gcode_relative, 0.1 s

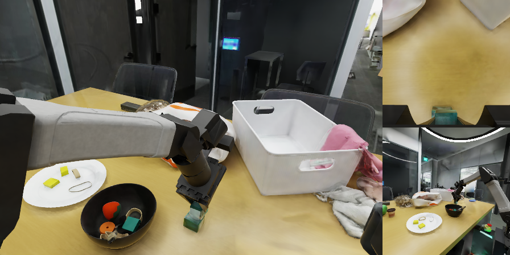R 465 -175 65, 49 -9 -86, -19 -98 0, 29. Camera 90 -300 483, 83 32 -46, 37 -93 1

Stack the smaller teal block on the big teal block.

G91 G1 X0.0 Y0.0 Z0.0 A0.0 B0.0 C0.0 S0.0
